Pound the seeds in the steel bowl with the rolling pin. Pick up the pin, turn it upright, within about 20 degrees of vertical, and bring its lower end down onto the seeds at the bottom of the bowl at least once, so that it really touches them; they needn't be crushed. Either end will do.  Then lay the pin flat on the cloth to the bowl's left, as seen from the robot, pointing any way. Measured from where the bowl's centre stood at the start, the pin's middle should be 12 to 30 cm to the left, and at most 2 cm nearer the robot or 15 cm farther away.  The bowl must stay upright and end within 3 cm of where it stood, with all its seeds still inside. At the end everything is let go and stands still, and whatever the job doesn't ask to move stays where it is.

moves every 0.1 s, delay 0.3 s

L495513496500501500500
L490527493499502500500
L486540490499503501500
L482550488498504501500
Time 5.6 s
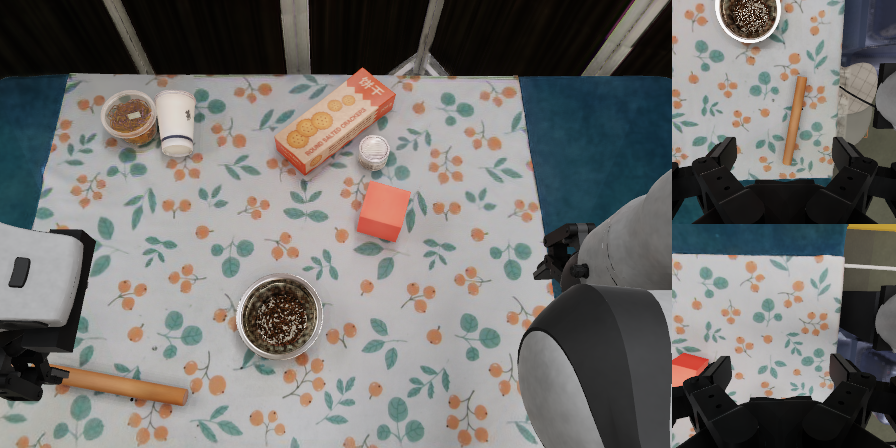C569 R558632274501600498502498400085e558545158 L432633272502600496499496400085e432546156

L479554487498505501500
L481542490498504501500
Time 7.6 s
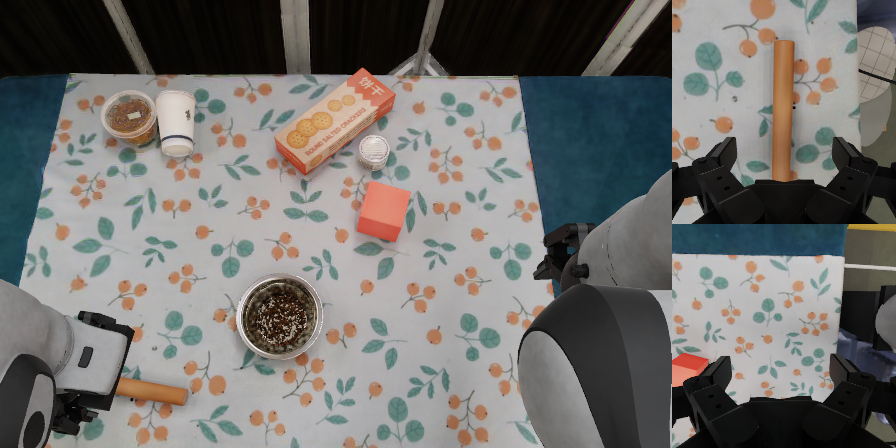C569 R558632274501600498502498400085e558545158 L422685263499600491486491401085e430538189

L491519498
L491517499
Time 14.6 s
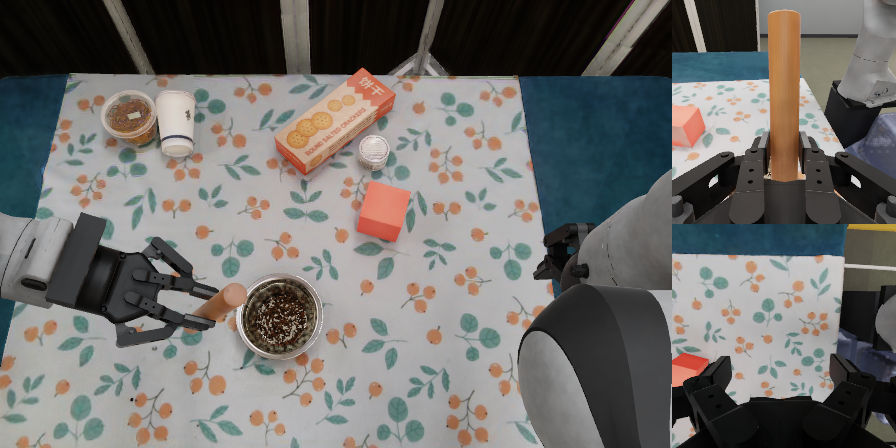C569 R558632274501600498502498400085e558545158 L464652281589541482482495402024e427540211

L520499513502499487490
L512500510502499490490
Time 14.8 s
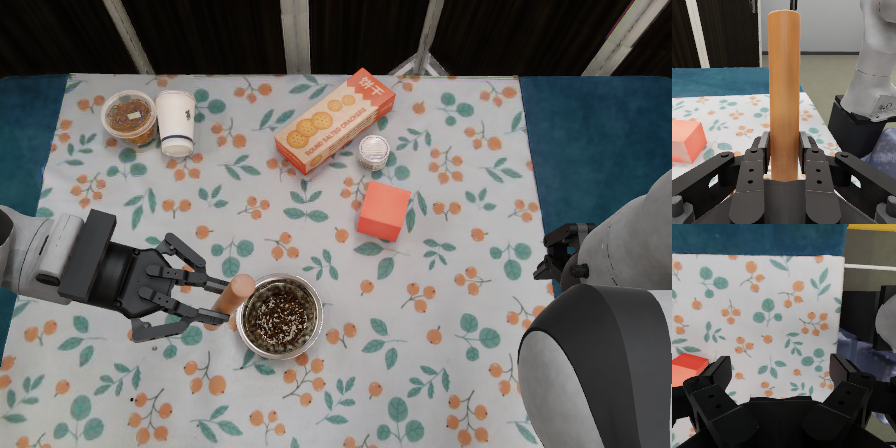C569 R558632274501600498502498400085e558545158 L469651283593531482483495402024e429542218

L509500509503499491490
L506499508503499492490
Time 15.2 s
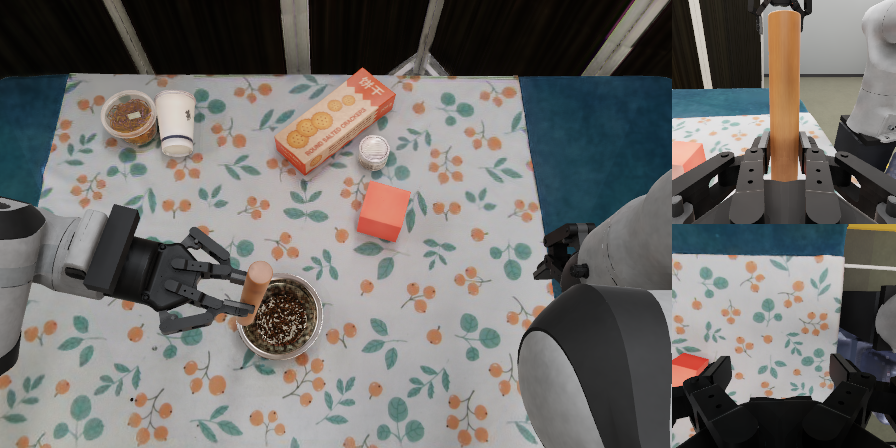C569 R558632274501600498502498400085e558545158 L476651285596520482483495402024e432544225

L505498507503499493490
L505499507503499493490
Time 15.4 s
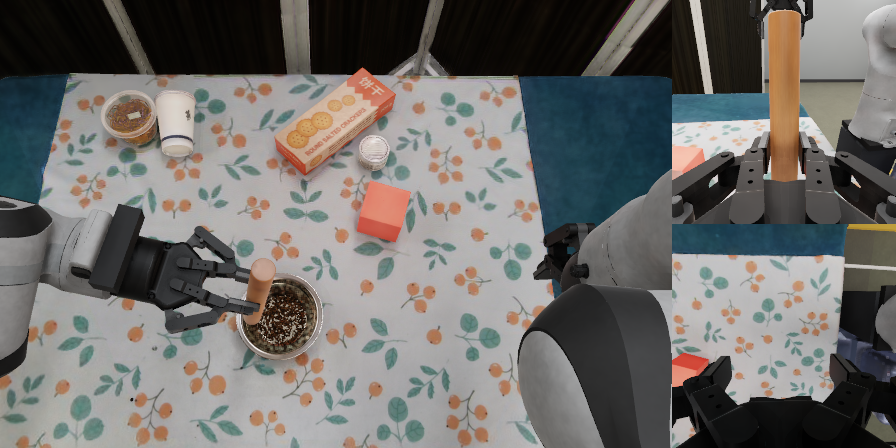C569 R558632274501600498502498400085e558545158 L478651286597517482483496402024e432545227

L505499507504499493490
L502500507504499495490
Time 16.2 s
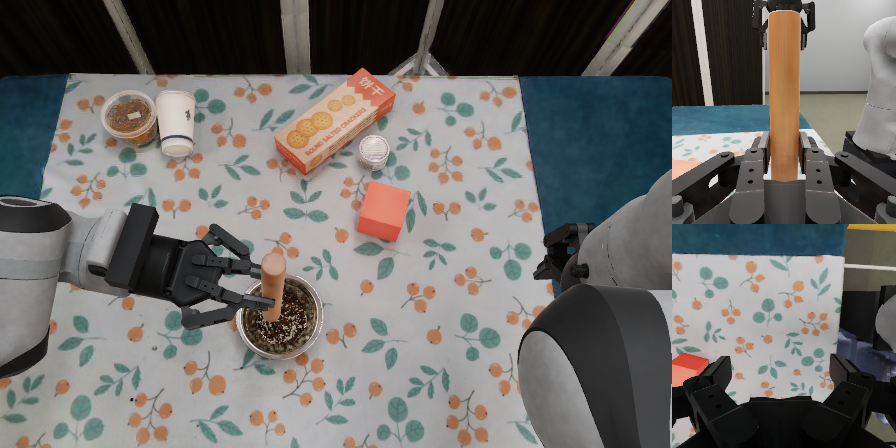C569 R558632274501600498502498400085e558545158 L482651287598511482482496402024e434547230

L495500503
L496500502
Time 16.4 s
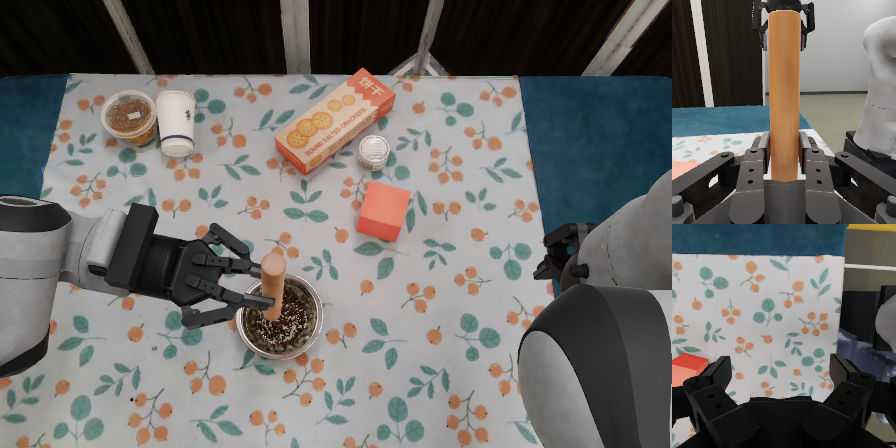C569 R558632274501600498502498400085e558545158 L482650287598510482482497402024e434547231

L497499501
hold
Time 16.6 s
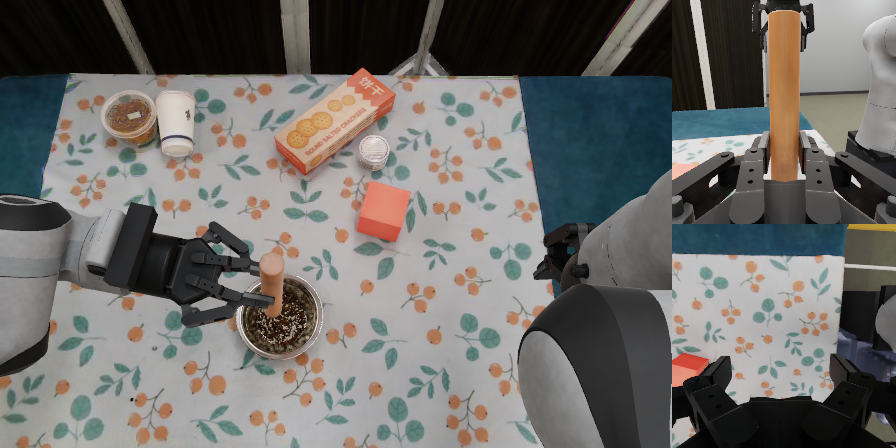C569 R558632274501600498502498400085e558545158 L482650288598509482482499402024e434548231

hold
hold
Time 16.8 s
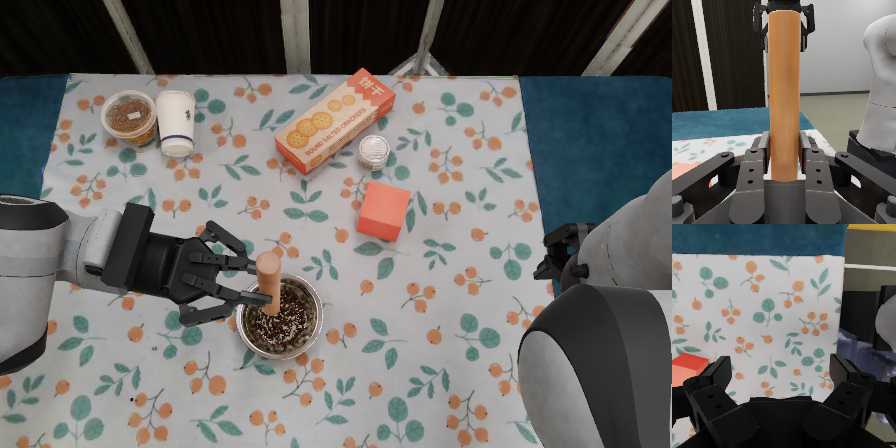C569 R558632274501600498502498400085e558545158 L481651288598509483483500401024e434548232

hold
L500514499
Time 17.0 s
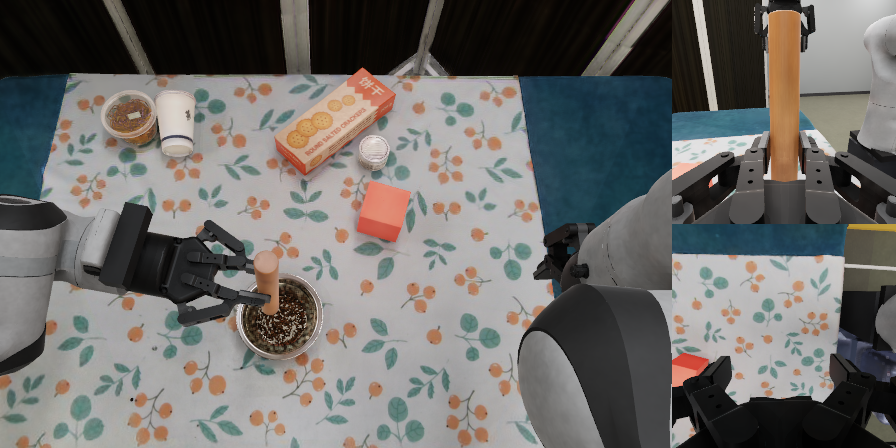C569 R558632274501600498502498400085e558545158 L481651288598509483483500401024e434548232

L499529499
L499536499
L499541500
L500539501
L501533502
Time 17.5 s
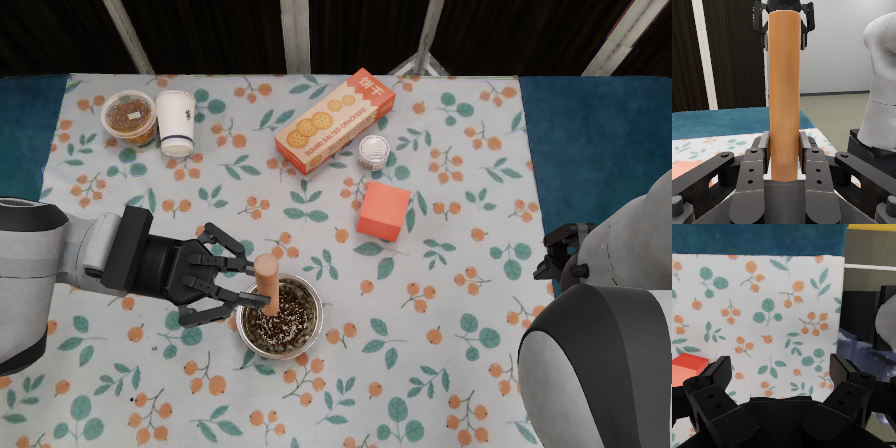C569 R558632274501600498502498400085e558545158 L481653288598509483483500401024e434549234

L501526503
L501520503
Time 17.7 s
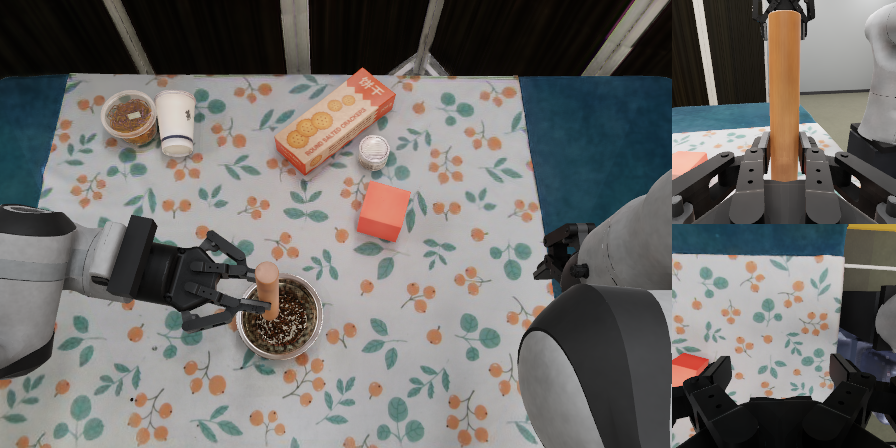C569 R558632274501600498502498400085e558545158 L480659287598509484484500401024e435552238

L501514502
L501511502
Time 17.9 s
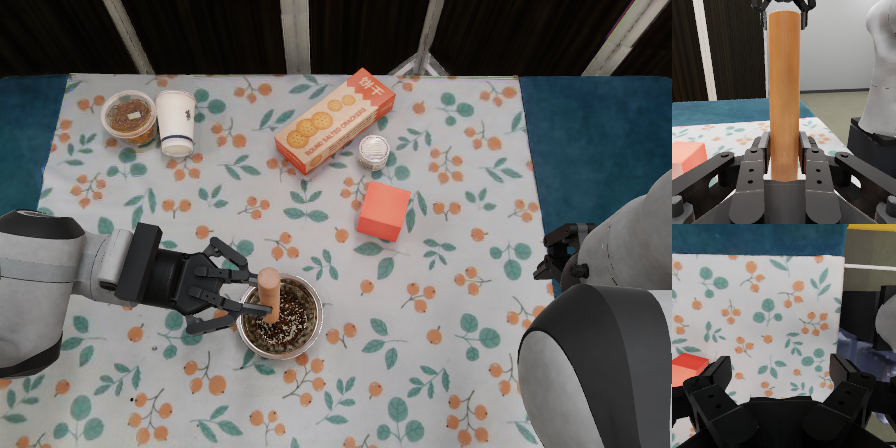C569 R558632274501600498502498400085e558545158 L480664287598509484484500401024e436555242

L501510501
L501510501
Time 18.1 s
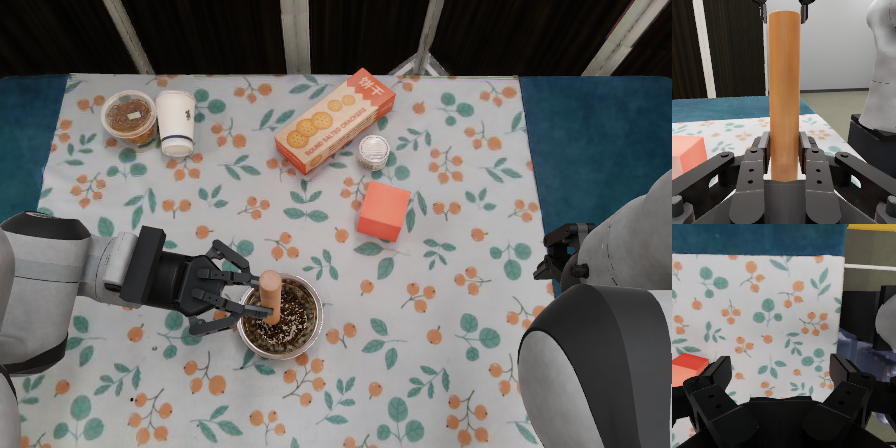C569 R558632274501600498502498400085e558545158 L480667288598509483483500401024e436556244

L501510501
L502510501
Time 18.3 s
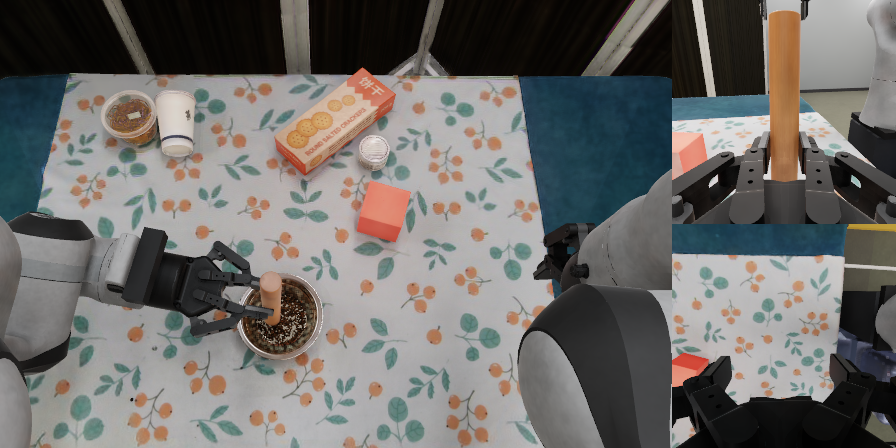C569 R558632274501600498502498400085e558545158 L480669288598509483483500401024e437558246

L502507501
L502507501
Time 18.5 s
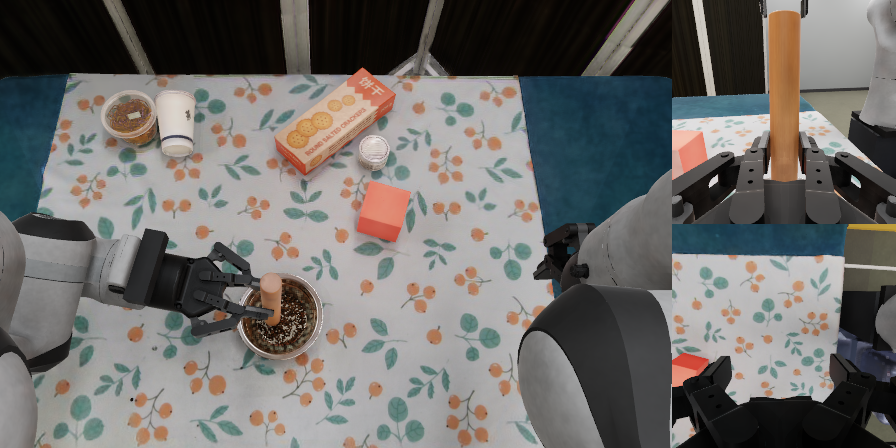C569 R558632274501600498502498400085e558545158 L480670288598509483483500401024e437559247

L502507501
L502507501
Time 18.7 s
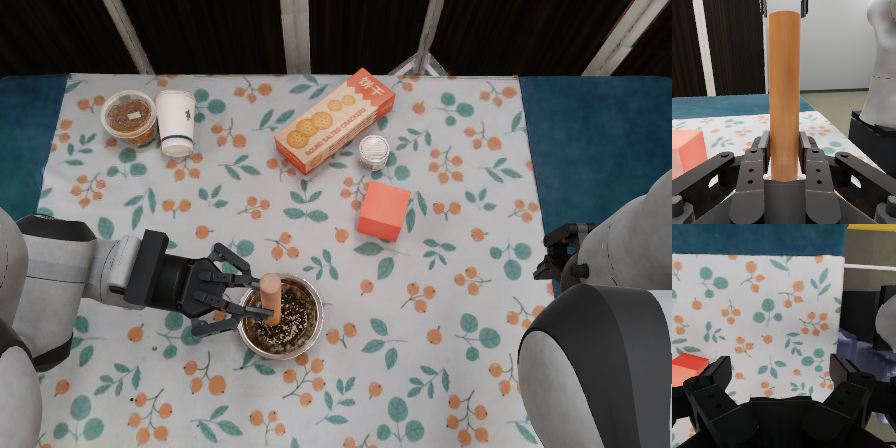C569 R558632274501600498502498400085e558545158 L480671288598509483483500401024e437559247

L502507501
L502507501
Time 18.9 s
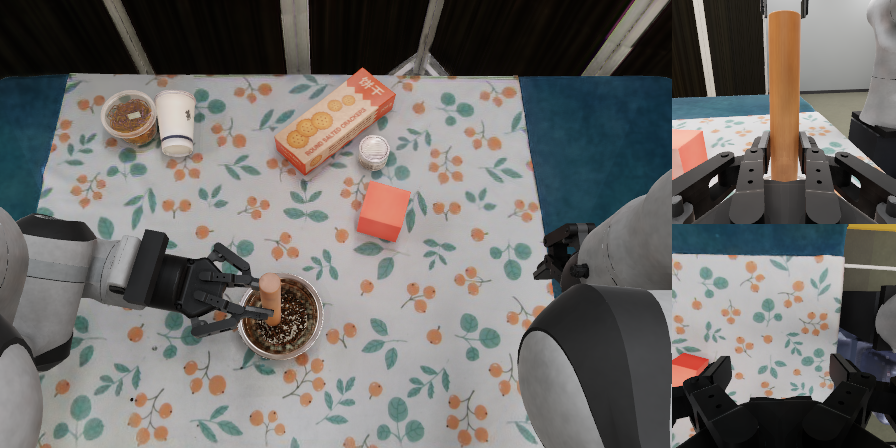C569 R558632274501600498502498400085e558545158 L480671288598508483483500401024e437559248

L502507500
L501507500
L501507500
L501507500
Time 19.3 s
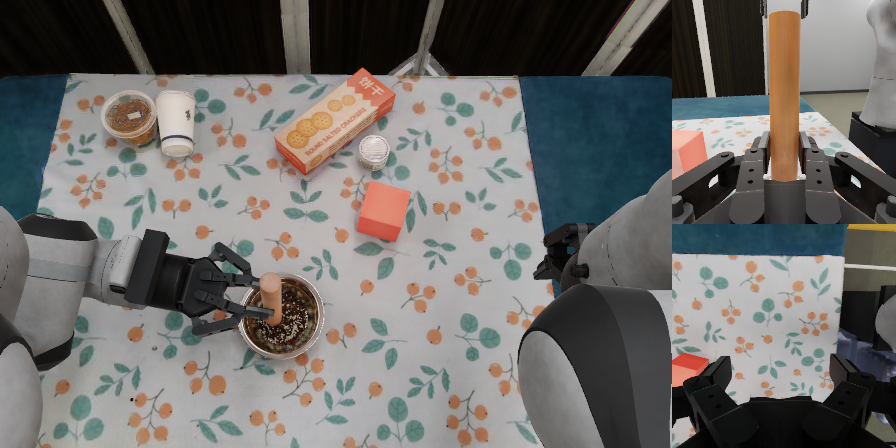C569 R558632274501600498502498400085e558545158 L480671288598508483483500401024e436560248

L501507500
L500506500
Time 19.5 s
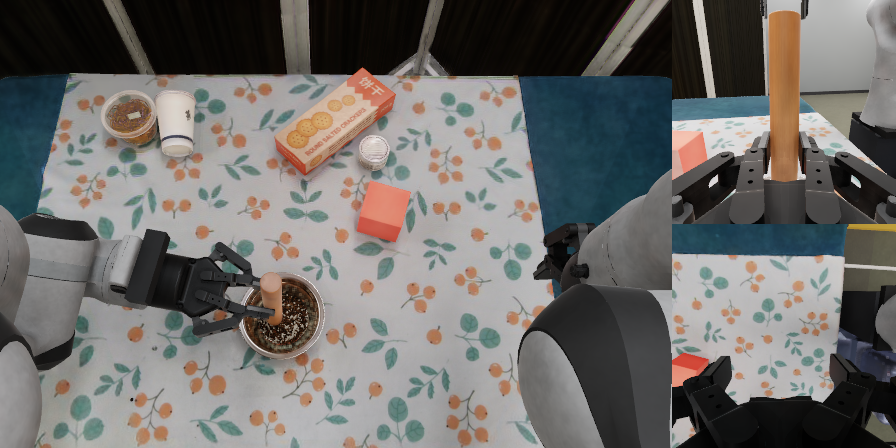C569 R558632274501600498502498400085e558545158 L480671288598508483483500401024e436560248

L500506500
L500495500
L500483500
L500462500
L500441500
L496438500500499506490
L491441498500499511490
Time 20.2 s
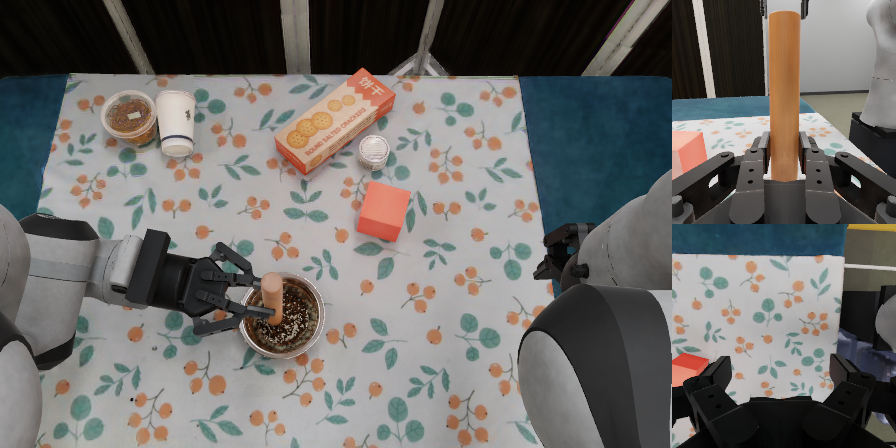C569 R558632274501600498502498400085e558545158 L480670288598508483483500401024e436560248

L481454494500499519490
L475465491500498524490
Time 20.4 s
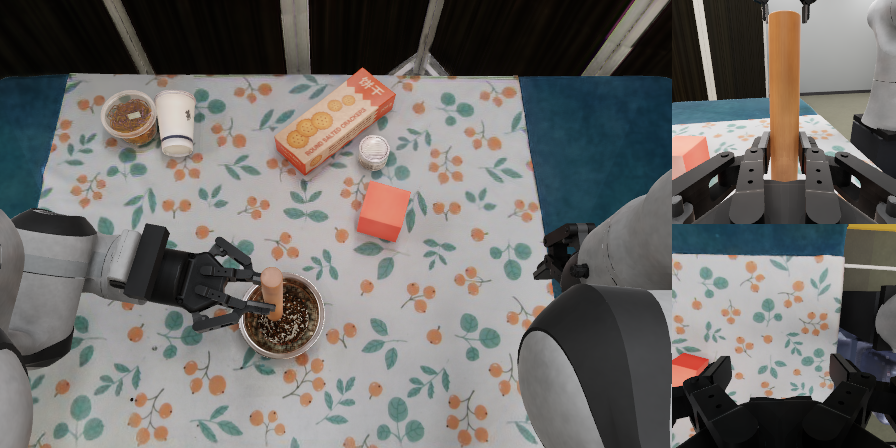C569 R558632274501600498502498400085e558545158 L481668289598508483483501401024e436559247

L469475492500498528490
L467482493500497529490
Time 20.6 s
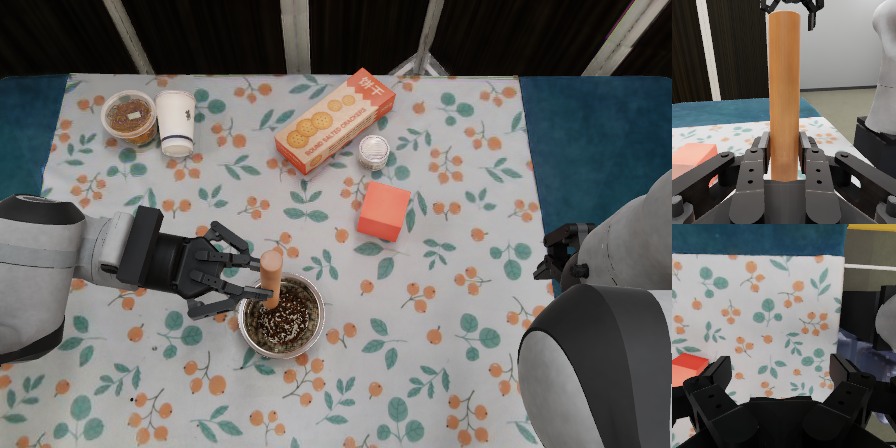C569 R558632274501600498502498400085e558545158 L480662292598511484484501401024e435554241

L464490494500497529490
L462496495501497528490
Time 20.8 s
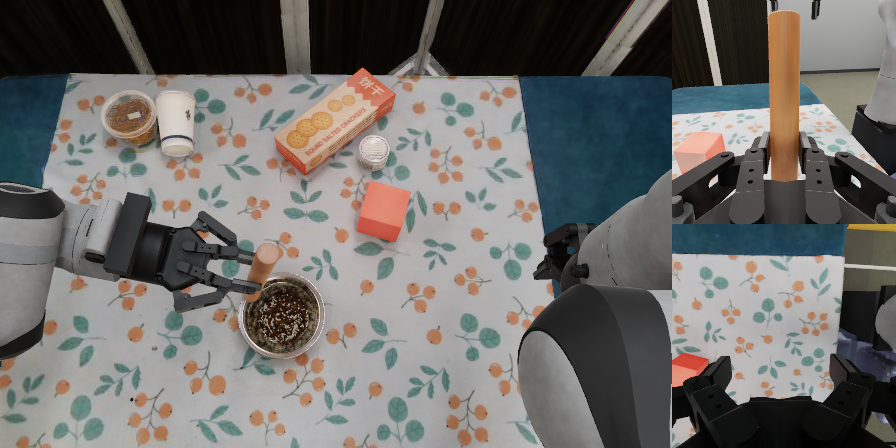C569 R558632274501600498502498400085e558545158 L475658294596525486485500401024e433548232

L461503496501497528490
L460507497501497527490
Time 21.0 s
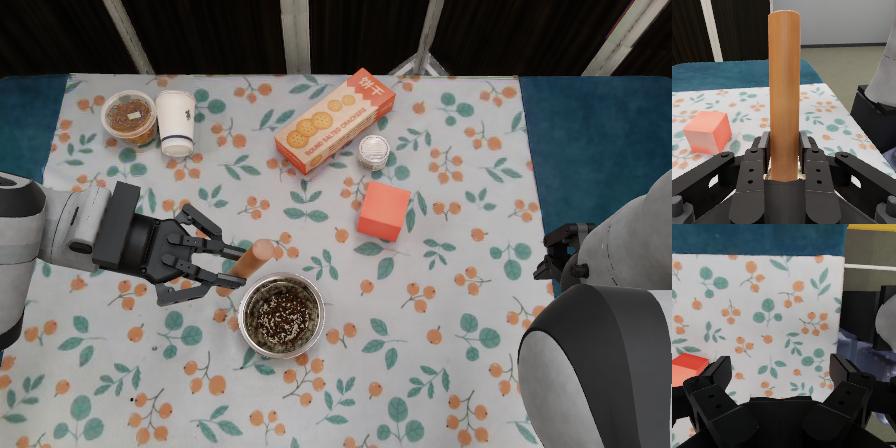C569 R558632274501600498502498400085e558545158 L471658295592536487486499401024e432545227

L471503495500498520490
L472504495500497519490
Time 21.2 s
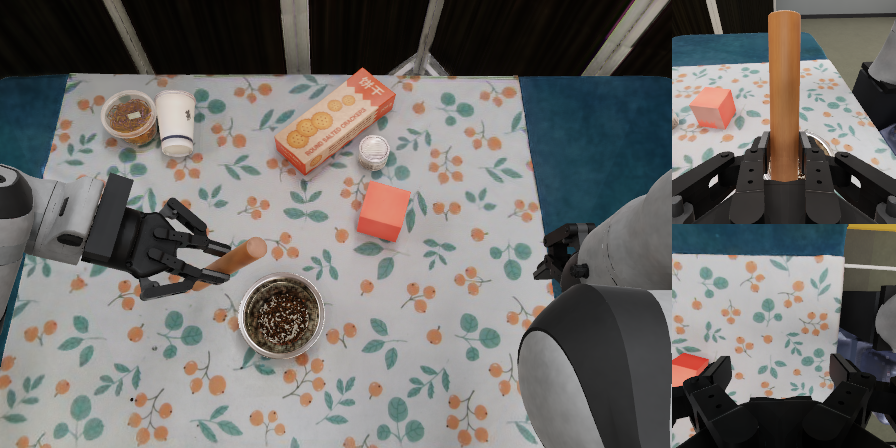C569 R558632274501600498502498400085e558545158 L464660297584552489488498401024e431543221

L470508497500497521490
L475504496500497518490
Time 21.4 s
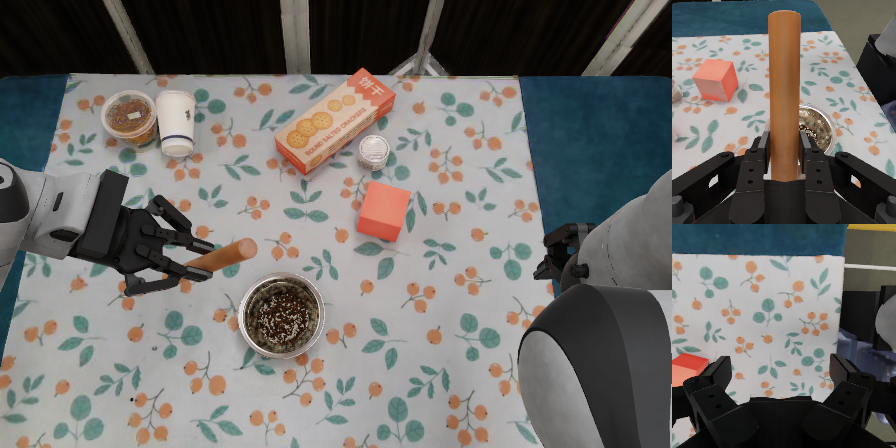C569 R558632274501600498502498400085e558545158 L459662299578561490489498401024e430542219

L474507497500497519490
L472510498501497521490
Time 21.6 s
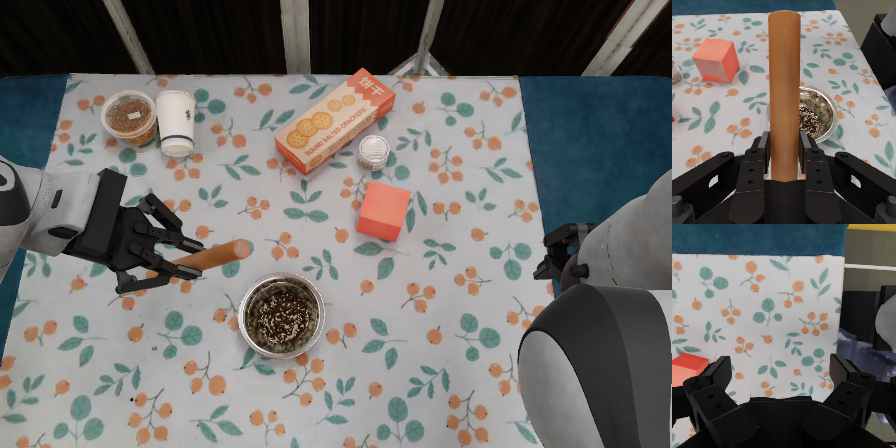C569 R558632274501600498502498400085e558545158 L455665300573568491490498401024e430542218

L476508496501497518490
L476512498501497520490
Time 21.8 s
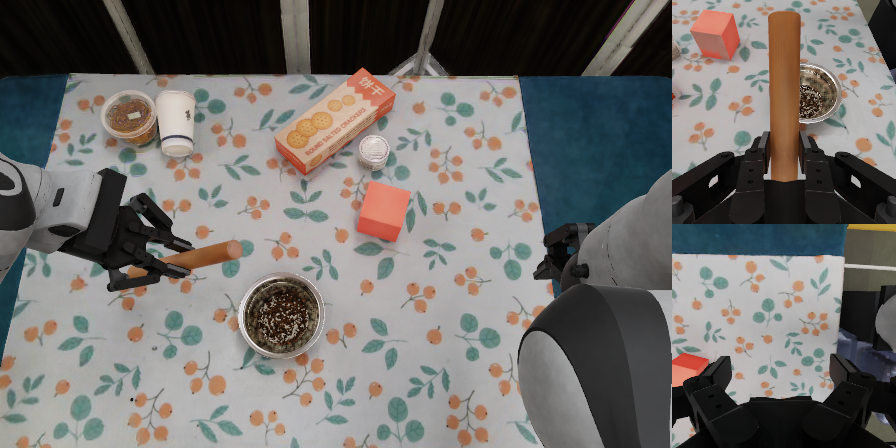C569 R558632274501600498502498400085e558545158 L449669302564577492492497400024e431542218

L474517499501497523490
L480513498501497519490
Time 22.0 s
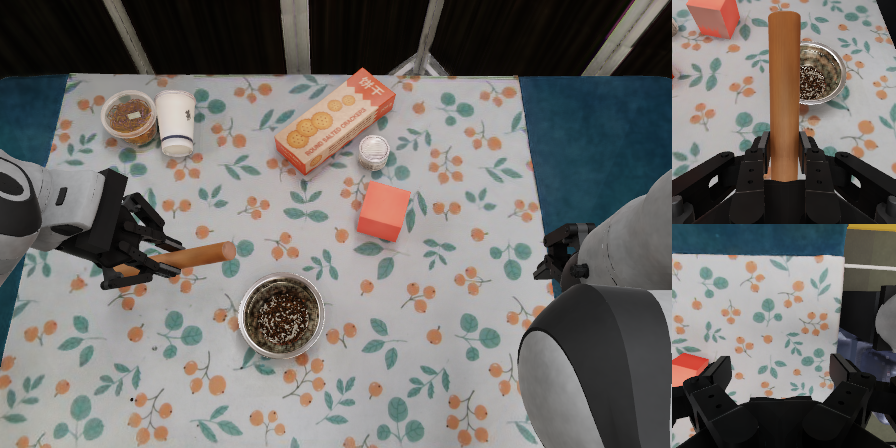C569 R558632274501600498502498400085e558545158 L445672303556583493493497400024e431542218

L481518500501497520490
L479524500501496523490
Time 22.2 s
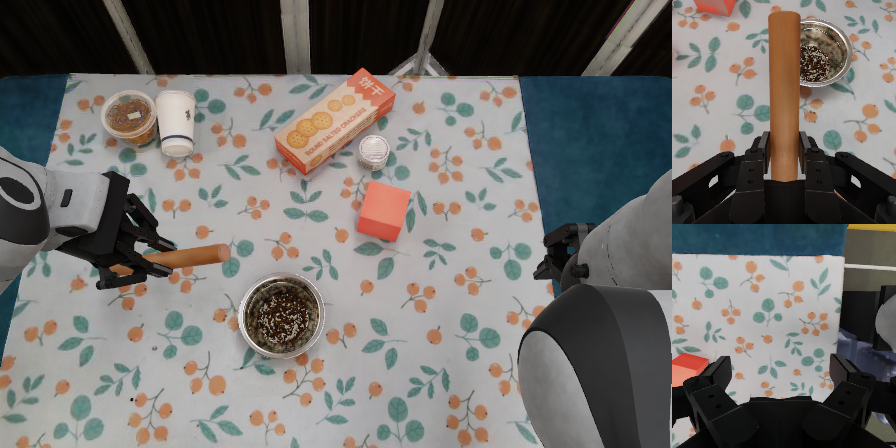C569 R558632274501600498502498400085e558545158 L442674303550586494493497400024e431542218

L478530501501496527490
L481534501502496529490
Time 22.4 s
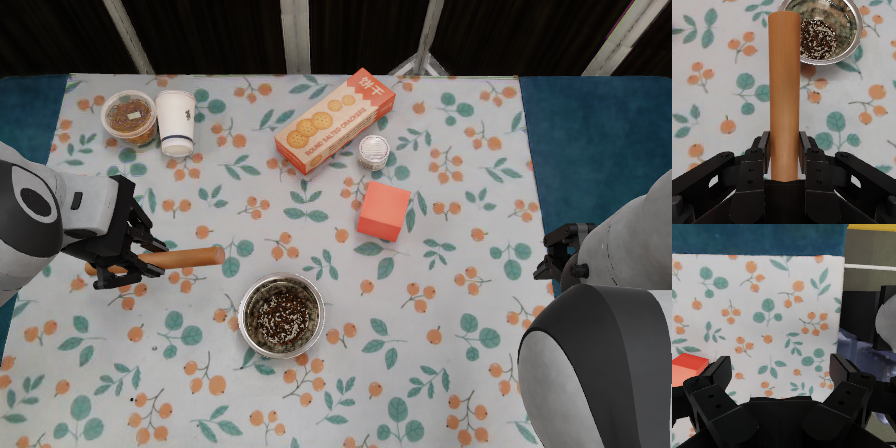C569 R558632274501600498502498400085e558545158 L437677304539592496495498400024e432542219

L488530501502496525490
L494524500502496520490
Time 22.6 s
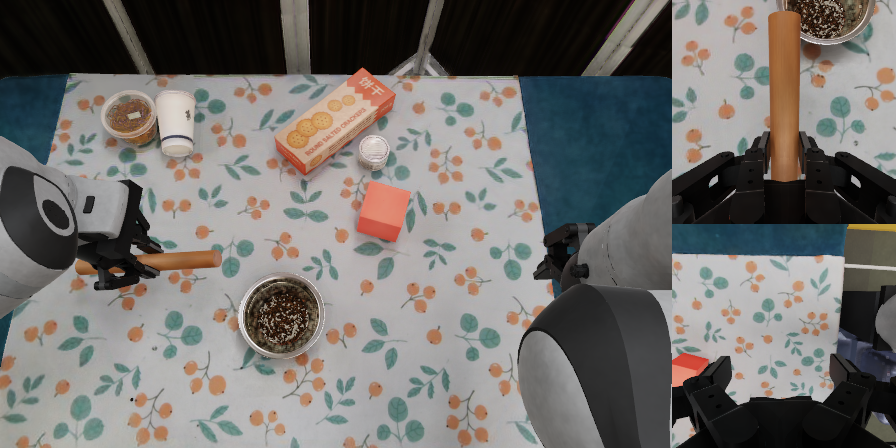C569 R558632274501600498502498400085e558545158 L434681305528596497496498400024e433543221

L496519500502497513490
L495515500503498507490
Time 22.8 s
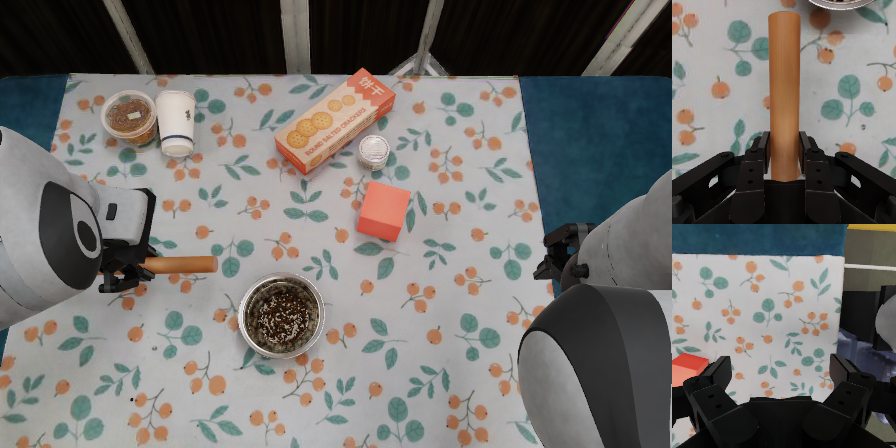C569 R558632274501600498502498400085e558545158 L431687305514599497497498400024e436544224

L494511500503498504490
L494509500503498502490
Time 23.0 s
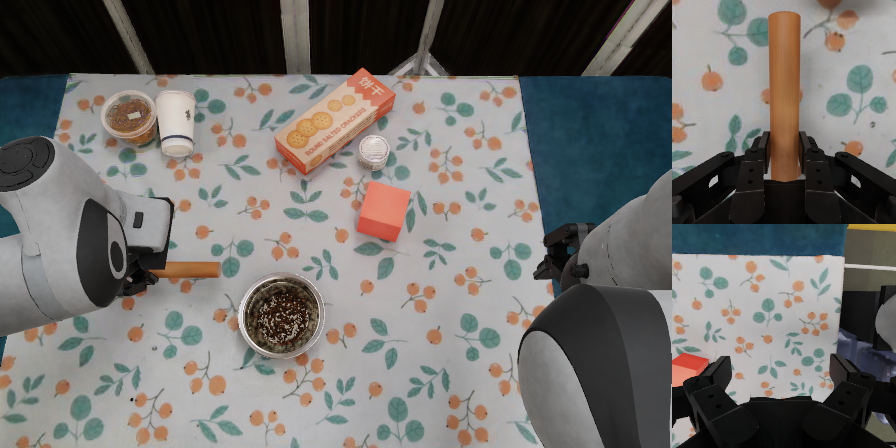C569 R558632274501600498502498400085e558545158 L431692305505600497498497400024e438546228

L497506500502498501490
L499504501502498500490
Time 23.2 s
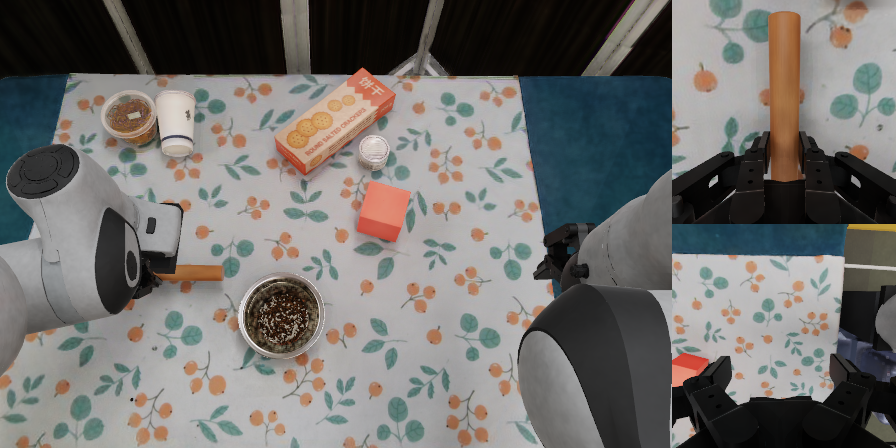C569 R558632274501600498502498400085e558545158 L431696305501600497498498400024e440548230

L499502502503498500490
L499500504503498500490
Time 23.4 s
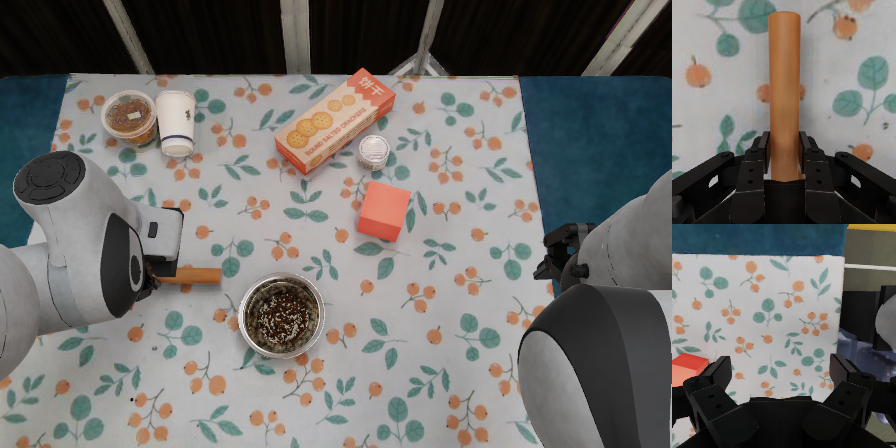C569 R558632274501600498502498400085e558545158 L430699305500600497498497400024e441549232

L498498504503498499490
L498497504503498499490
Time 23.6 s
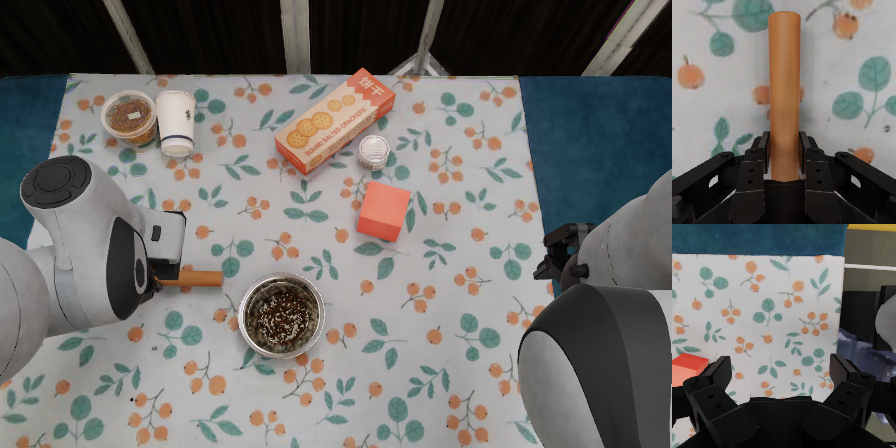C569 R558632274501600498502498400085e558545158 L430700304499600497499497400024e442550234

L498495505503498499538
L498494505503498500538
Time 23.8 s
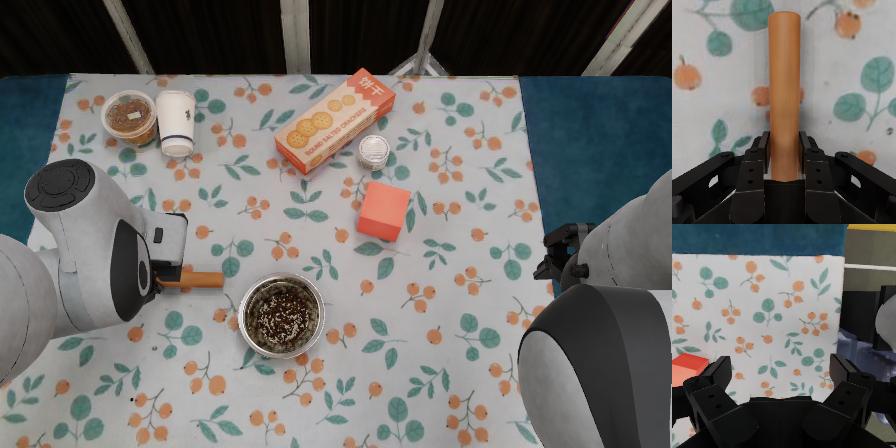C569 R558632274501600498502498400085e558545158 L430701304499600497499497400024e442550234

L498494505503498500538
L498494505503498500528
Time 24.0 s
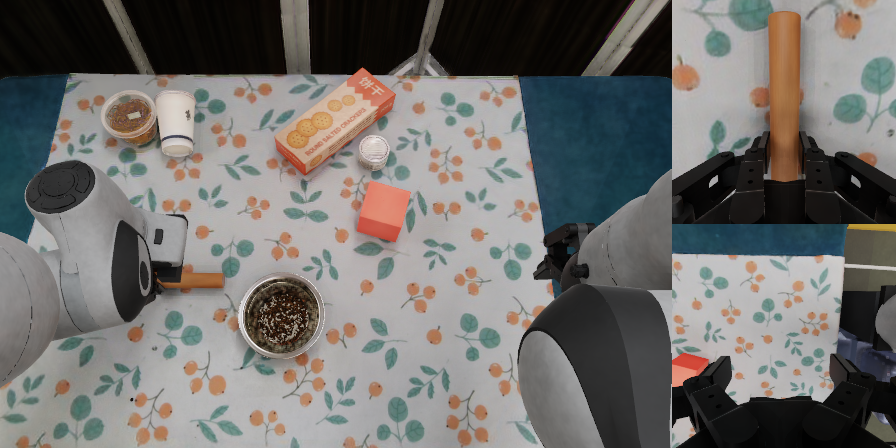C569 R558632274501600498502498400085e558545158 L430702304500600497499497400024e442550235

L498493505503498500516
L499494503
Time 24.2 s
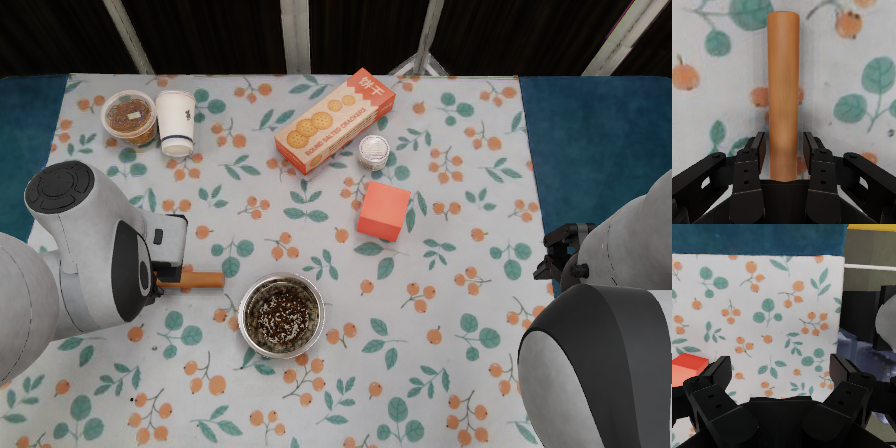C569 R558632274501600498502498400085e558545158 L430702304500600497499497400040e442550235

L499494502
L500495500
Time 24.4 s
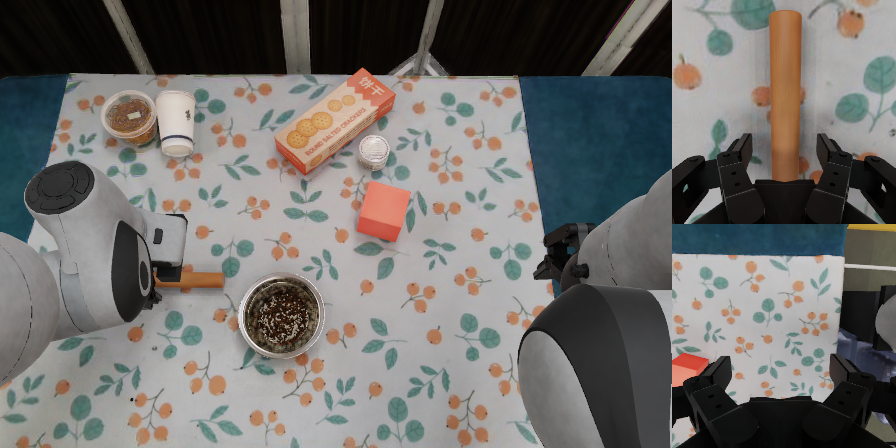C569 R558632274501600498502498400085e558545158 L430702304499600498499498400060e442550235

L500495499
L501495499
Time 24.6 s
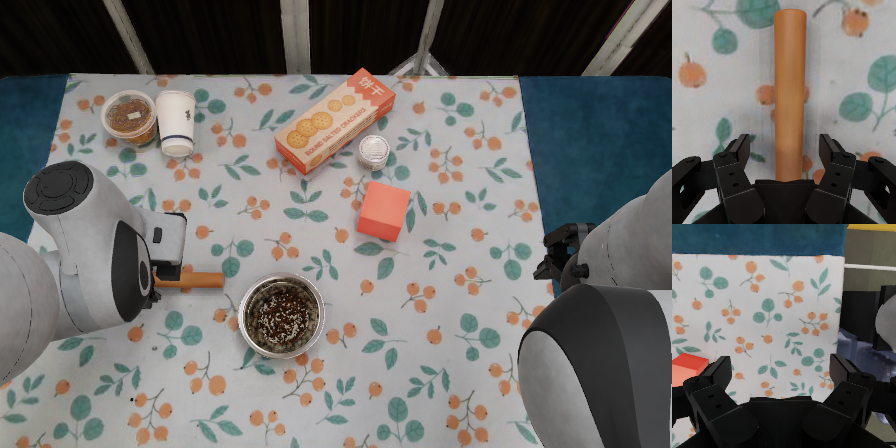C569 R558632274501600498502498400085e558545158 L430702305499600499499499400062e442550235

L501495499
L501496498
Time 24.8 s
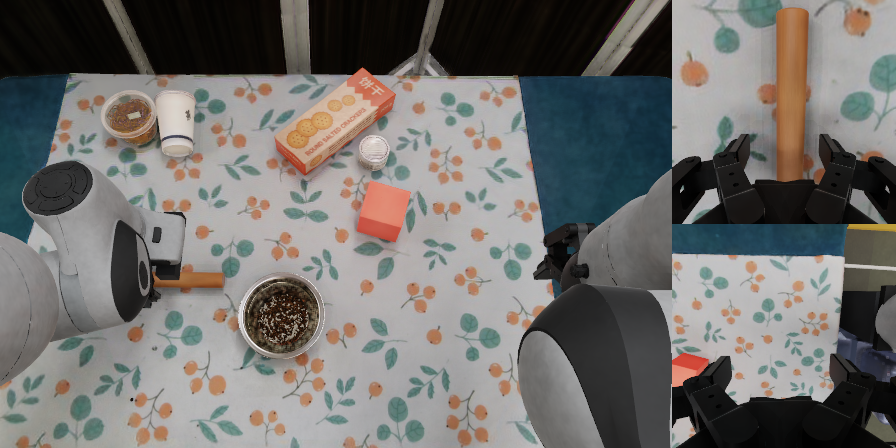C569 R558632274501600498502498400085e558545158 L429702305499600500500500400062e442550235

L501496498
L500482497500500499514
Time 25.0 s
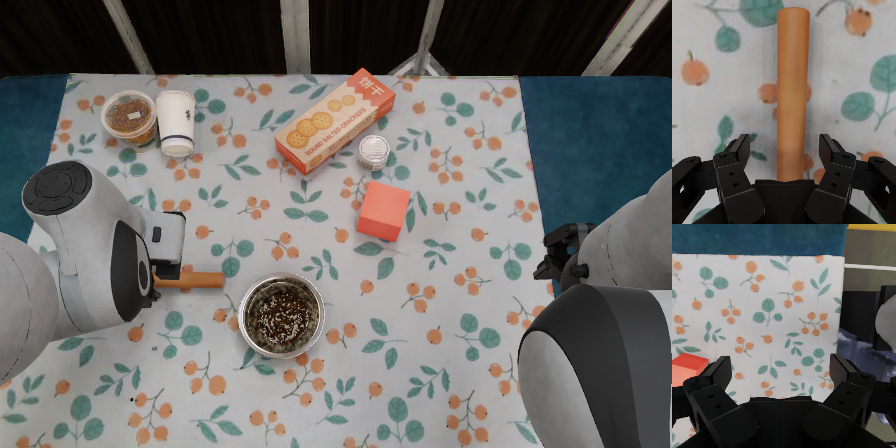C569 R558632274501600498502498400085e558545158 L429702305499600500500500400062e442550235

L500468496499501499514
L500448495499501500521
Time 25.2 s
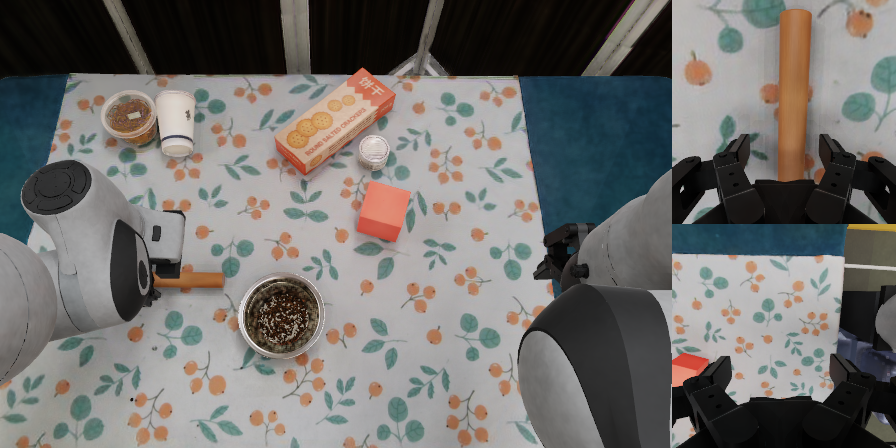C569 R558632274501600498502498400085e558545158 L430701306499600500501500400062e442550235

L502431494499501500509
L504428493499501500507
